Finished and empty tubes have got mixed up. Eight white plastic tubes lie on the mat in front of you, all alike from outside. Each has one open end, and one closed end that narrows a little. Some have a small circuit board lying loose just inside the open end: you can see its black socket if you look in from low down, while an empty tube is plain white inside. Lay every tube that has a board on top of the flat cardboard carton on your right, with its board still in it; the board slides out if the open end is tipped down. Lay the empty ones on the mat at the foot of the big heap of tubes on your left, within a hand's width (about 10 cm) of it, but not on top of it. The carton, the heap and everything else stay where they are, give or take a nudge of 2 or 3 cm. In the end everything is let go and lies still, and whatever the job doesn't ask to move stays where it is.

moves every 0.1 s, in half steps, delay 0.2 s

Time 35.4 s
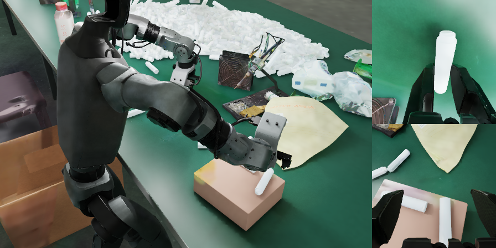C538 R545646401534563570588506452080e493588368 L499672510504599517407498535017e453610505

R503490557505490503500 L504462496
R505490556504492502500 L505480494500510496490
R506488568505490503500 L507490495500520496490
R504486585508488502500 L510490494503528495490
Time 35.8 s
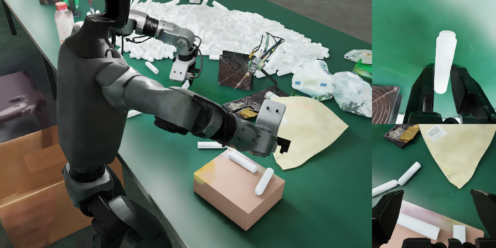C538 R545644413528561574590511457080e495590369 L499666510504599517406498535017e452607506

R505490556504492500500 L508492497504520496490
R506488555504492502500 L504492500504520496490
R508486569506490501500 L505494498504524496490
R508484582508488502500 L506494496505528494490
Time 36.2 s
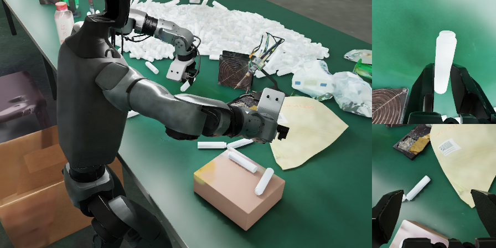C538 R546644424522559578592515463080e499594371 L500666510508598517411499546017e451607506

R507488553503492499500 L505494498504520496490
R509488554504494500500 L505492498504524496490
R509486567506492501500 L507492495505530494490
R507484566506492501500 L506494496505528494490
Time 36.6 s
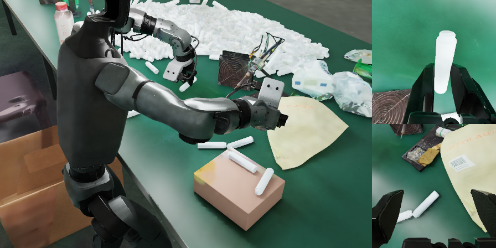C538 R546643436516556581593519468080e503599375 L500666509512598517419500558017e450606507

R510486547503494499500 L506494496505532494490
R508490538503494499500 L507494495505536494490
R505488538504494497500 L507494495506542492490
R504488536504494497500 L505496494506544492490
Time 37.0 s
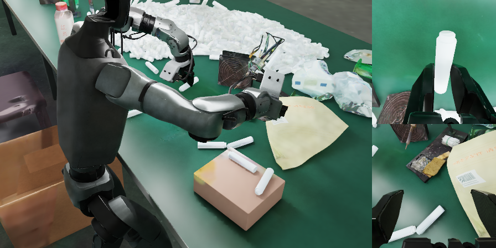C538 R547642445511554583593523473080e507602380 L500665508518597517430501572017e449605507

R504486538505494498500 L507494495504546491490
R504488538505494498500 L507494495504546491490
R504488538505494498500 L504494496504544491490
R504488536504494497500 L504496497504540491490
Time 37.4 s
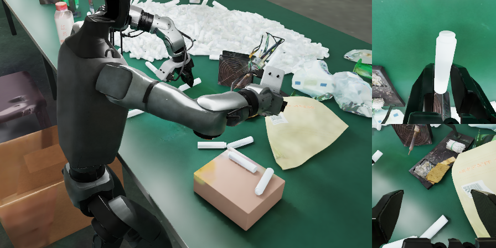C538 R547643451508553584594525476080e509604385 L501665507527595513451502587017e448604508

R502488528 L504496496504530493490
R502488523 L506494496504526493490
R502486523504496497500 L506494496501522494490
R503486526504496497500e506510519 L505494498501522494490
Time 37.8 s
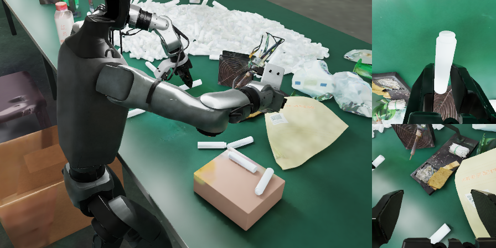C538 R548643455506553585594526477080e511606388 L501666506533594507471503596017e447603508

R502486523504496497500e504510518 L505494498503520495490
R502482519504496496500 L505494498502528492490
R502480514504496496500 L506494496503538490490
R501482512504496496500 L506494496503542490490
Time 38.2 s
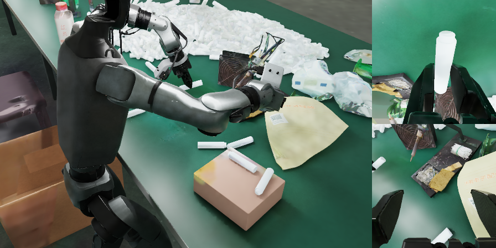C538 R548644457505553585594527478080e511607390 L502665506537593503484504599017e446603508

R500482513504496496500 L507494495501544489490
R500482513504498496500 L507494495499544488490
R499482515504498496500 L506496496501544489490
R499486511503498495500 L505496498502530492490
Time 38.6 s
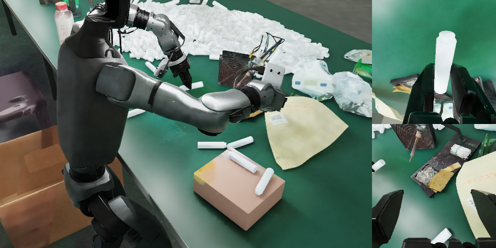C538 R548644457505552585594527478080e511608391 L502665504541591492508505600017e445602509

R499490506 L504496500503514495490
R498494504 L504494502
L504494502
L504496502
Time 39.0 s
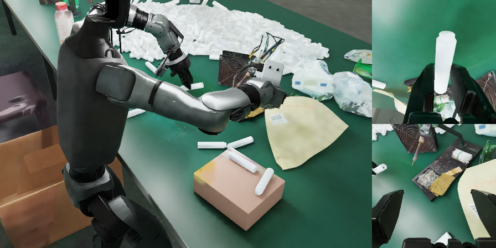C538 R548642459505551586594526480080e512607391 L503665504543589485524505597017e444602509

L504496502
L504496502
L503496499
hold
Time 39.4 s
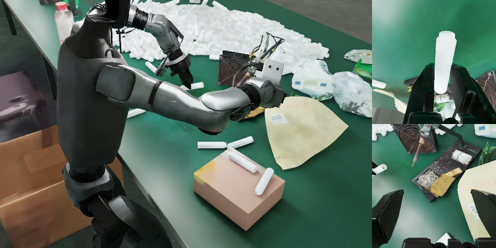C538 R548641459505551586595525480080e512607391 L503665504543589485524505597017e444602509

hold
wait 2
L508492479496500503490
L515486461494500504490
L522480437488498505490
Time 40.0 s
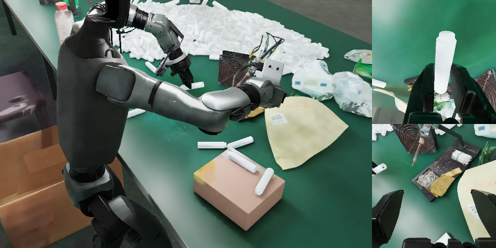C538 R548641459505551586595525479080e512607391 L503665504543589485524504597017e445602509

L525478423488498505490
L523480422488496505490
L522480420487496507490
L522480420487494507490
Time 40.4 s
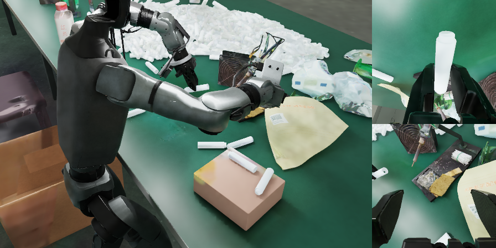C538 R548641459505551586595525479080e512607391 L507662494541589482523509597017e450601507

L523480415486494506490
L517484444489492504490
L514484440489492504490
L518482433490490506490
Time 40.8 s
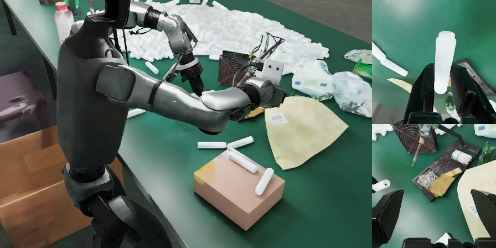C538 R548641459505551586595525479080e512607391 L511659481538590478521515597017e456601504

L520480416487490507490
L517484439491492504490
L513484439491490504490
L514482431491488504490
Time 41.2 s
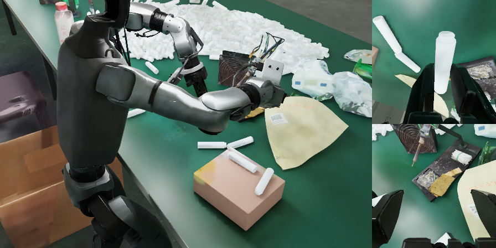C538 R548641459505551586595525479080e512607391 L513657469535590475516520597017e461601500

L516480414488486505490
L513484439489488504490
L511484438488486505490
L510484431490484506490
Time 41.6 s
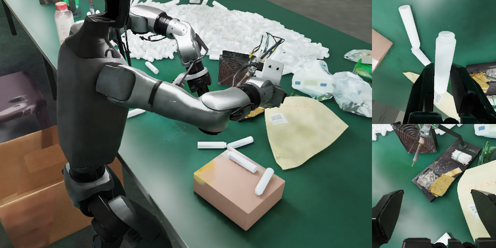C538 R548641459505551586595525479081e512607391 L515655457534590474510524597017e466601496

L511482411487484507490
L511484438491484504490
R496500480496496496500 L508484439491482504490
R493500461492494489500 L507484432490480506490
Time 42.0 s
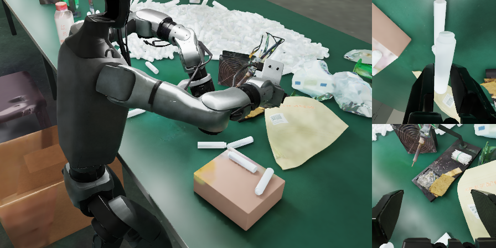C538 R548641459505551586595525479081e511607390 L517653445533590473502528596017e471602490

R488502449489492486500 L503484414489480508490
R486504466492492489500 L504486439492484507490e517514462
R486502479496492494500 L505486442493480505490e515516461
R490504484497494496500 L503488432490478506490
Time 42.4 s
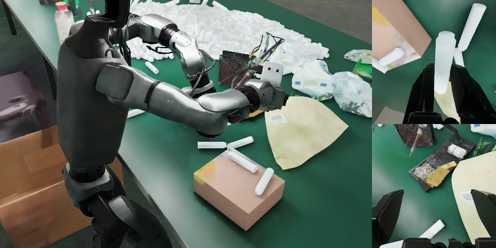C538 R548641452507555583596518480081e510605386 L517651433532591473492531595017e475603483

R493506479496496496500 L499488417489476508490
R494504486 L502490443490480506490
R494506486497498496500 L501490445490478506490
R493506483496498496500 L497490434490474506490
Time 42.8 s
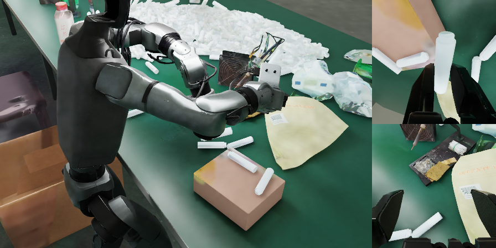C538 R547641449506556582598514483081e509604383 L517650421532591473481534592017e478605473

R495506479496498496500 L494492419489472508490
R494506477495498493500 L497500427491470509490
R494508472495498493500 L498510436491470509490
R493508470495496493500 L498526459492480507490
